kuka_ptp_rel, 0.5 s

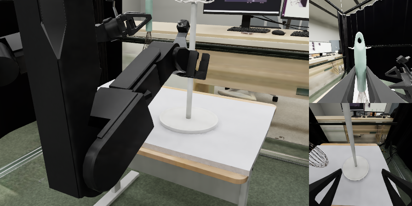R joints 2 5 -1 -112 -5 0 42, 441 -224 232, 92 1 -39, 1 -100 0, 99. L joints 30 -10 -30 79 29 -33 5, 507 -55 358, 44 -84 31, -88 -47 -3, 23. Camera -291 -515 431, 82 45 -37, 48 -88 0

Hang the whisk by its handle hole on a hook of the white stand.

L: PTP_REL {A1 0.56, A2 0.94, A3 -0.42, A4 -1.48, A5 -0.86, A6 0.15, A7 0.84}
L: GRIP(0.0)
